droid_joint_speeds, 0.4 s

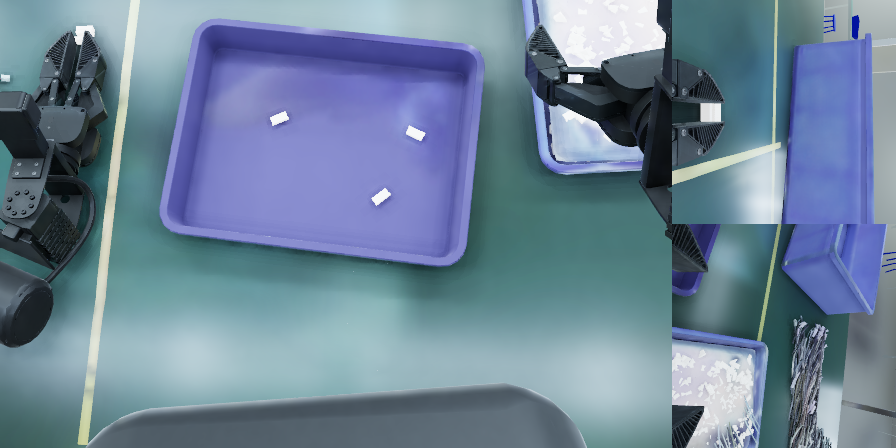R joints 0 -18 -8 -143 -48 82 -24, 480 -215 215, 81 14 -58, 17 -98 1, 108. L joints -33 46 -88 -63 72 -42 23, 556 345 16, 97 0 -23, 0 -100 1, 19. Camera 138 -17 853, 23 6 -97, 2 -100 -5

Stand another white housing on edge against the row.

[0.00, 0.00, 0.00, 0.00, 0.00, 0.00, 0.00, 0.00, -0.01, -0.04, 0.01, 0.07, 0.02, 0.01, -0.04, 1.00]
